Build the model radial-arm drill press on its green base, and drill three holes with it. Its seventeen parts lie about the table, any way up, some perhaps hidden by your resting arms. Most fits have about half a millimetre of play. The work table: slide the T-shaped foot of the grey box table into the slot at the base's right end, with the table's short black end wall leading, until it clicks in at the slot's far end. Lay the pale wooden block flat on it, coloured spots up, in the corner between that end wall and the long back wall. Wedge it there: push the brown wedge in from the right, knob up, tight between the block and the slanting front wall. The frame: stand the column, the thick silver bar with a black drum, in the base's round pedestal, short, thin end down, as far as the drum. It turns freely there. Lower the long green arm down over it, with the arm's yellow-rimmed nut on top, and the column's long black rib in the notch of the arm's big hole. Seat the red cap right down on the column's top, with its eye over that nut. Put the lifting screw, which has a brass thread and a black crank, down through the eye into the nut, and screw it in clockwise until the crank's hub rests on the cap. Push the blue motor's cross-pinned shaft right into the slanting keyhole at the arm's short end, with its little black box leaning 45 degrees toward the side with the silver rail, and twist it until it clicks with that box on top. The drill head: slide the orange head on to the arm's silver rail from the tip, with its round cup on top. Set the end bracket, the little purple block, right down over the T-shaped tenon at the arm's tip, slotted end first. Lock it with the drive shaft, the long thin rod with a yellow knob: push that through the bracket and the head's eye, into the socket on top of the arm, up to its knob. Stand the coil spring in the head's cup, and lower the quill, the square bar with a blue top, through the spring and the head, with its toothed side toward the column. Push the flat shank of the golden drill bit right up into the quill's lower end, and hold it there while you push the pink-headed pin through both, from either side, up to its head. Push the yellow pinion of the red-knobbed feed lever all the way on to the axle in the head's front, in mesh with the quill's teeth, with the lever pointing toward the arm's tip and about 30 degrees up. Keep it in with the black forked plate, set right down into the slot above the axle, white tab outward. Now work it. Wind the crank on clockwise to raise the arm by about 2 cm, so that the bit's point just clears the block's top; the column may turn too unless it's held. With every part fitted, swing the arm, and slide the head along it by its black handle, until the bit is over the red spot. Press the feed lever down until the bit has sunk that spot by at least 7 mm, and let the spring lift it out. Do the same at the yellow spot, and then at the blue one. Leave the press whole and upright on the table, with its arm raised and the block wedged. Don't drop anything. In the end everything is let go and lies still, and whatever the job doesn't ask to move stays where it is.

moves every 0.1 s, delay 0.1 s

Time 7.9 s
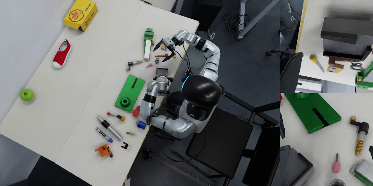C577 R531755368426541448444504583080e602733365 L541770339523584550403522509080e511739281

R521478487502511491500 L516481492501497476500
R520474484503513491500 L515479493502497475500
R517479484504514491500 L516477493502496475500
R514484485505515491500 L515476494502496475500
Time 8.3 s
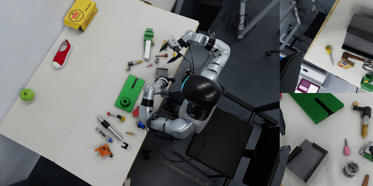C577 R539750364426554460458508590080e611726362 L545764336543574552412548505080e510741276

R511494486505515489500 L515475494502497475500
R512502486504516487500 L514475494502497475500
R511512487503516486500 L511473494502496476500
R510518487502516486500 L508470494502496476500
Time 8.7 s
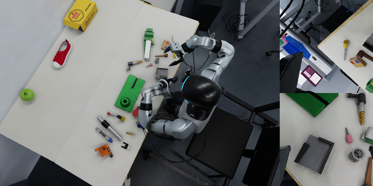C577 R542749358428567480479505598080e613722361 L550755334560557556431572502080e510745272

R507525486502516485500 L507469494502495475500
R505529486502516485500 L507469494503495475500
R502537485500516485500 L505469494503495475500
R499541486500517486500 L502468494503496476500
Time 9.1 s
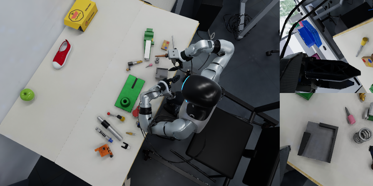C577 R543757354437578495493501600080e608716363 L552746333569539561450587500080e511747268

R494543489499516488500e462451506 L499470495502496478500
R487540492500515492500 L498472495502496480500
R478527496501513499500 L498477496502496483500
R480510502501510503500 L497475495503496481500
